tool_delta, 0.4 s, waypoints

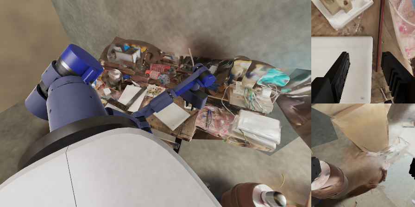R 744 709 -130, 69 59 42, 53 -1 -85, 82. L 202 667 559, 6 100 7, 68 1 -73, 31. Base. Head 60 49. Camera 723, 0 75 66, 100 0 0

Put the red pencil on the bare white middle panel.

R500500500 L519519528500489502496 B500500499 E500500
